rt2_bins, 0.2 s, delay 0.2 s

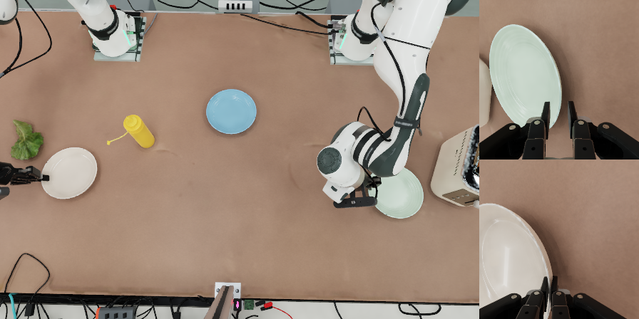R 612 -680 35, -11 47 -87, 23 -84 -49, 7. L 635 473 66, 1 60 -80, -1 -80 -60, 23. Camera 868 33 1051, -32 0 -95, -1 100 0

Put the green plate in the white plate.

0 128 128 127 128 128 128 255 128 128 128 128 128 128 187
